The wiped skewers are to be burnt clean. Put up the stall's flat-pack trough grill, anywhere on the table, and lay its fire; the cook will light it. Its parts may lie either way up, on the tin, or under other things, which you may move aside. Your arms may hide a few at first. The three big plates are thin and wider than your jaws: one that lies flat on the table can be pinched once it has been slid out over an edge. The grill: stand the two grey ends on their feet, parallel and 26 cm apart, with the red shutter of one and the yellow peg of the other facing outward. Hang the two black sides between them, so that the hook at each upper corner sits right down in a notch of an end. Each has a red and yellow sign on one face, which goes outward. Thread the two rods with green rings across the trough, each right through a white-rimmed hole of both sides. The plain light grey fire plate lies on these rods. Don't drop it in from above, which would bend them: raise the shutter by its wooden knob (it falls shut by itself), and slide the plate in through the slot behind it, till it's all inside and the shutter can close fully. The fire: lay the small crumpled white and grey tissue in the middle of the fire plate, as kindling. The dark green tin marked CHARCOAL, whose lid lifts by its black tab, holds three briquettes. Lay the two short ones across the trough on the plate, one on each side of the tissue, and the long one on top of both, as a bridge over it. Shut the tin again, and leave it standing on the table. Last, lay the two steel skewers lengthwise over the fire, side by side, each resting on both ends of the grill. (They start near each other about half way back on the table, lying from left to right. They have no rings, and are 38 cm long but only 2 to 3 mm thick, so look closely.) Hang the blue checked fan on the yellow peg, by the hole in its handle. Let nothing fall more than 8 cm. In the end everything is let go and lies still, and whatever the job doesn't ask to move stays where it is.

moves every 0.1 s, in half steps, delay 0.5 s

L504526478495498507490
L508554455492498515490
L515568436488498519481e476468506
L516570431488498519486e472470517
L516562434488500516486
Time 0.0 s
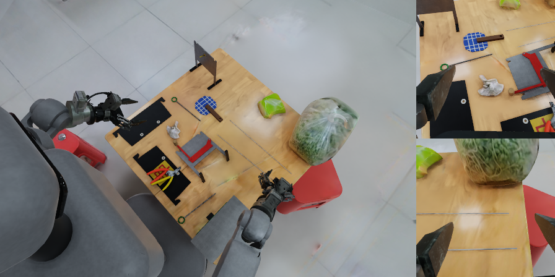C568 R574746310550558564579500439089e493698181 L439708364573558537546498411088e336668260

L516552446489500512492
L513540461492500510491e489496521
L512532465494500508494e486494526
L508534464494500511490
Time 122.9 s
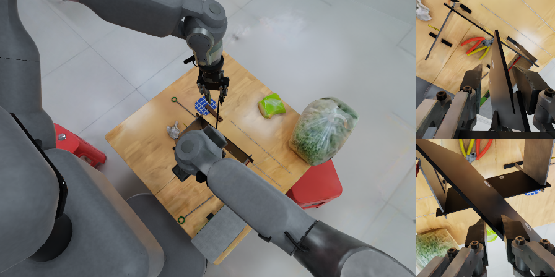C568 R507692324516591540429482568018e557596232 L506679354510599491598489484034e416566359

R496500498498472491489
R497500497498474491490
R494500497499472493491e503502489
R494502497499472493492
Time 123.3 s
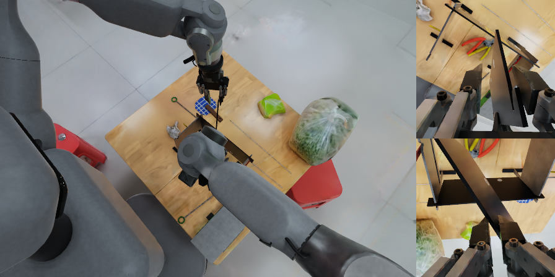C568 R507692324513590541416488553012e557595230 L505679354510599491598489484033e416566359

R494502497499472493493
R494504497496472493494
R496502496496472493495
R497500500499484496496
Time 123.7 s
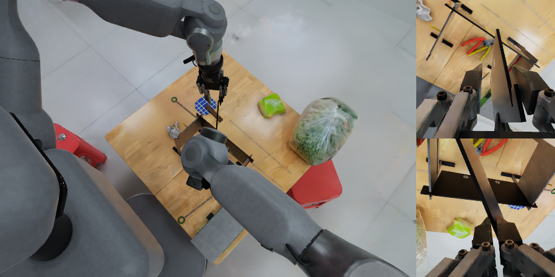C568 R506692324511590543407494535008e557593228 L505679354510599491598489484033e416566359

hold
hold
hold
L499474501
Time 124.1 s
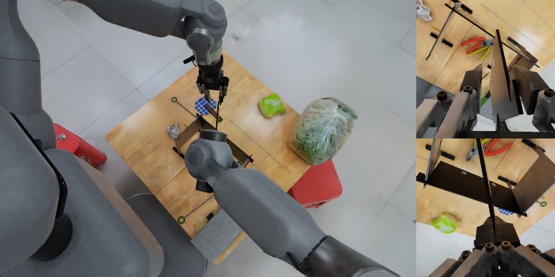C568 R506692324507590544401500515004e558594226 L505679354510599491598489484033e416566359

L498446504
L499430511500498500500
L499432517
L483496534499486499500
L468558551496478498500
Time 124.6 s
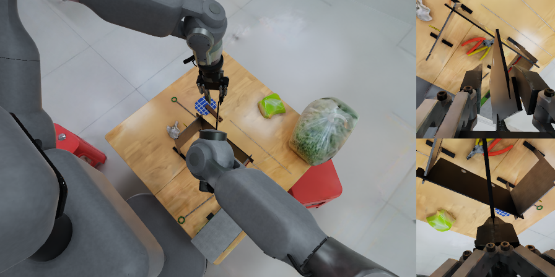C568 R505692324506590544401501511004e558593225 L505678354509599490598489484033e415566359

R496500498498512504497 L448600555493474504500
R496500498497524508497 L449602548493476504500e489534526
R493498504498530510497 L452598548493476504500e492532524
R493498504497534511497 L449598551494476505500
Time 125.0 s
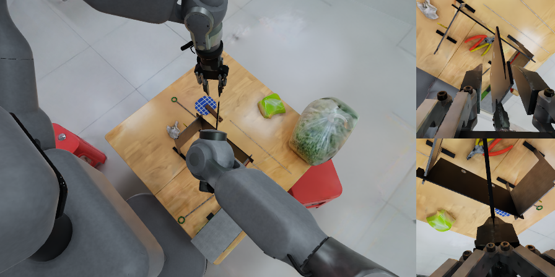C568 R506692324506590544401502511004e558593225 L504668356510599490598489487033e412564358

R490500504496534514497 L450598555494474503500
R491500505496534514497 L453596556494474503500
R491500502496536514497 L452596557494474503500
R490500504497536511497 L453596556494476503500
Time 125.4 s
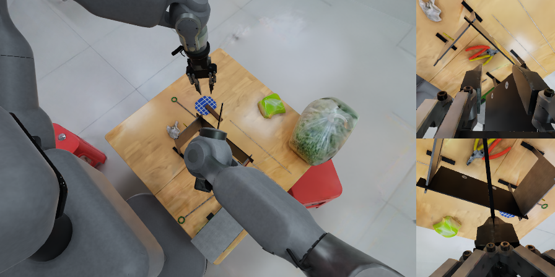C568 R505692323508591541403498523004e557593227 L497684367512599488599489504033e408570363

R490500504497534511497 L452596557494476503504
R489500502496534514497 L453594556494476503500
R491500502496536514497 L458584549496478501500
R490500504496536514497 L464576543497480503500e509540513
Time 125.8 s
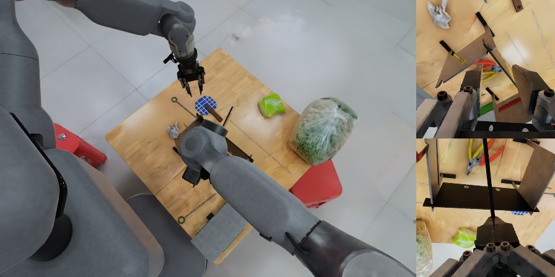C568 R505692323510593536413490548004e556593232 L488703377513598485597491522033e405579369

R490500504496536514497 L473558533497484503500e514530509
R490502504496536514497 L477544529499488501500
R489502502495534512497 L480544529499488501500
R489502502495534512497 L474550531496486501500
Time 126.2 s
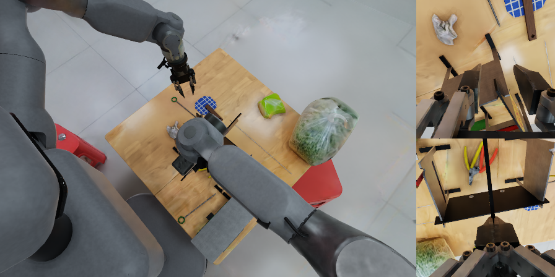C568 R503693323510595530429485569004e556595236 L479722388514598484592493538036e405589373

R490500504496536514497 L474552531496488501500
R491500502496536514497 L476550533499488501500
R490500501496536514497e497498508 L481544530499488501500
R489502502496536514497e495494507 L482542527497488500500
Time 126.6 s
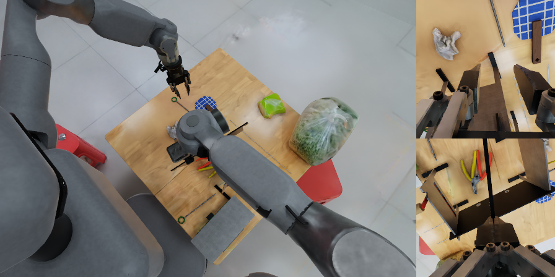C568 R502693323509597525452482586004e556597239 L474733394515597483588495548036e406596375

R496500504497536511497 L479546530497486500500
R496500504497536511497 L476552533499486501500
R491500502498536513497 L477548531499488501500
R496502501497536511497 L483540526500490500500
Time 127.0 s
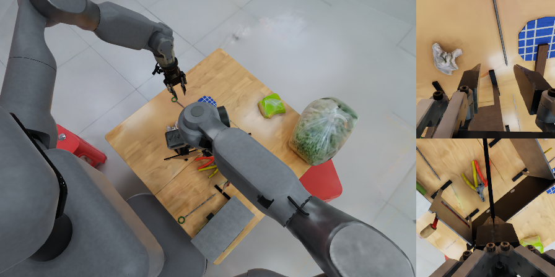C568 R501693322505598519478482596004e556599241 L469743399516597482583497555036e407603377

R515498502496536504497 L480548532499488501500
R515498502495536507497 L474562537496484501500
R507500502497536508497 L468564539497484503500
R506500503497536508497e460442509 L471558537499486501500
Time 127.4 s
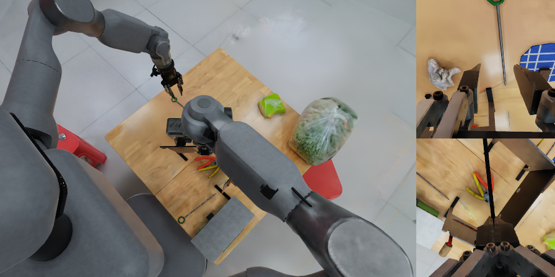C568 R498694322499599516506484599004e554596242 L465752405517597481578499563036e407611378

R504506502494534508497e464454511 L484540528500490500500
R504512502495534510497 L486528521500492500500e520530495
R501518501497532508497 L497512511e519512497
R499524499497528508497e488492511 L494506508
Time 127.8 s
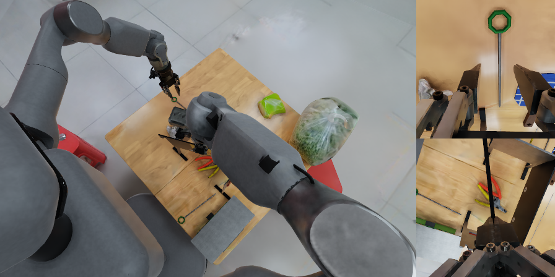C568 R497694322494599513533490594004e546578244 L460762411518596480571501570036e409621378

R500530497495522507497e488494516
R503532500497518506497
R501548501500510503497
R497562497500504503497e488512535
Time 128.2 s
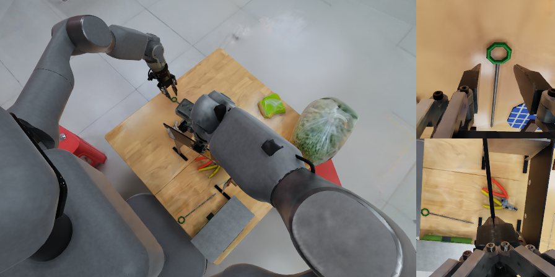C568 R496695322490599512556496583004e541571246 L457770415520596481566501575036e411629378

R495554491e475498538
R503540492
R506518500
R500508500e494500508 Le510498499
